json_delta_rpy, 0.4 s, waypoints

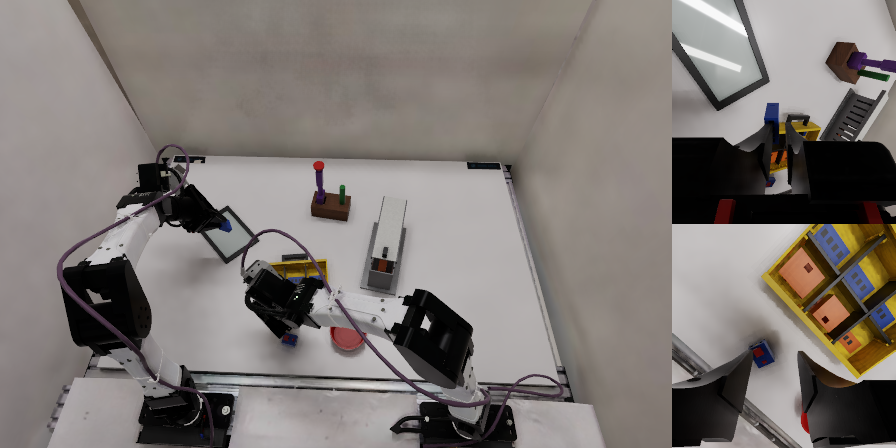R 202 110 74, 34 39 -86, 78 -62 3, 45. L 422 296 148, 56 -31 -76, 37 -73 57, 14. Camera -127 -36 968, 56 3 -83, 4 -100 -1

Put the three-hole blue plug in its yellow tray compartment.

{"right": {"position": {"x": -31.1, "y": -3.2, "z": -16.1}, "rotation": {"roll": 8.2, "pitch": -5.2, "yaw": 25.1}, "grip": 0.52}, "left": {"rotation": {"roll": 0.0, "pitch": -0.1, "yaw": 0.0}, "grip": 0.00}}
